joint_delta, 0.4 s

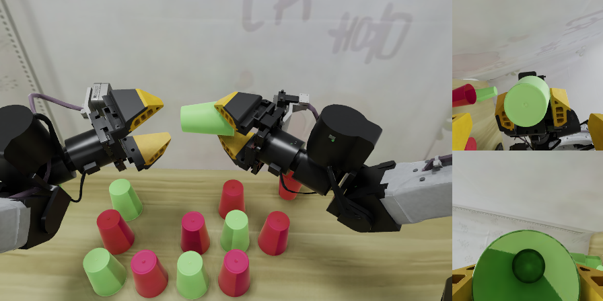R joints 51 86 35 55 -1 80, 276 33 255, 62 78 8, 18 -4 -98, 59. L joints -8 67 19 58 55 -84, 269 136 255, 45 -89 10, -27 -3 96, 87. Camera -84 56 544, 70 -6 -71, -6 -100 2

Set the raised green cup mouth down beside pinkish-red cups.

R512521500525525514488 L485525505520476476501
